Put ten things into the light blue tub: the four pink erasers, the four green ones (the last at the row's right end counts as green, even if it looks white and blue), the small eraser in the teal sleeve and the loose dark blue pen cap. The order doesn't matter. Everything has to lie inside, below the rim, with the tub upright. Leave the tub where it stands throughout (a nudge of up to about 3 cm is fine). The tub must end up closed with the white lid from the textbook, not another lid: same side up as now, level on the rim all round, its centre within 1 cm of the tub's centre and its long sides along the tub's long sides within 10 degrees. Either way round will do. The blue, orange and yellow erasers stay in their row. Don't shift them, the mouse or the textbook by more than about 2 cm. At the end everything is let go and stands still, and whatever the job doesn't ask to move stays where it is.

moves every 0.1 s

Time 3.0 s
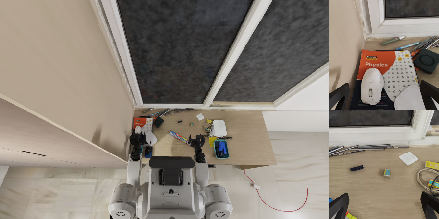C564 R565815341500539592600502499089e559800182 L444814344500539592600503499089e447801186

R514500505495496497500 L516503500496504501500
R526499511491491496500 L534503502493509503500
R546494520488487492500 L555505504490515504500
R553491525486484490500 L562502506489518505500
R555495526483481490500e606489552 L561501506489519507500
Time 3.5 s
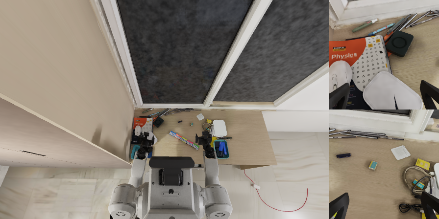C564 R580816345492554584599495513089e580801191 L466820343516556581597505478089e441803192

R563497528480478489500e621474559 L557502506491519508500
R568497528479478487500e626463562 L551503506494521511500
R572497529478477486500e630451566 L548504505496523513500
R573495529478475481492e636435569 L545504504497524515500
R571495528478471476492e640419573 L543503505497524515500
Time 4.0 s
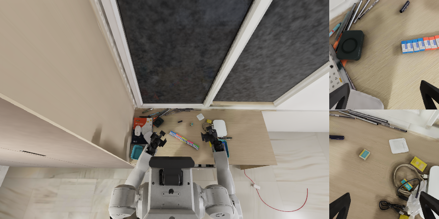C564 R590819349483566573595490531086e604796202 L491824341531570564581516443089e428806210

R572494528478468472488e641404577 L546503505496522513500e549511524
R573495527477464468493e639391582 L559505500494525513500e547510531
R577496527476462464489e634380588 L571508496493529514500e529508546
R583495527476459460492e626373593 L566505500494529516500e513505560
R589495528475457457488e616370596 L553500505497528515496e501502564
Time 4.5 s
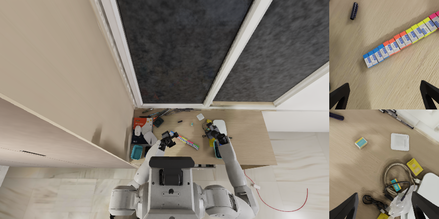C564 R596820355478577560582481554064e628783216 L517829338537583541547522414088e442810226

R596495527475455454493e604371597 L543500504498527514500e496499562
R602495527475455451490e590377594 L535502503499528514489e496496557
R609494525475455450493e575387590 L531502502499528514491e500494553
R611492523476458451492e562399580 L530501502499526513487
R611491519477462453500e549411570 L529500502500525511491
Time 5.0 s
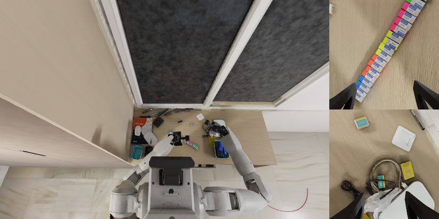C564 R602822361481587545555472579049e644767233 L534832335533592520499521402069e443808250

R606490515479467457500e540423559 L528500501500525511487e513491542
R599489512481471461500e532434550 L527500501499525512492e517490541
R589488509484477467500e525445539 L529501500499525511488
R576486507487484473500e519456529 L529502499499526510492
R559485506491489480500e514467520 L522508502499518510492
